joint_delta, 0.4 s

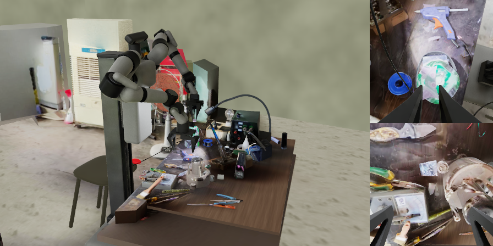R joints -54 72 -75 -141 -7 58 -57, 307 -177 145, 1 1 -100, 100 1 1, 89. L joints -51 109 -88 -133 25 -8 -31, 227 217 161, 21 -61 -77, -95 -31 -1, 18. Camera 830 -1591 823, -32 88 -34, 94 34 0

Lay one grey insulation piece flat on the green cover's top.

R500500500500500500500501 L540446495545486486545495
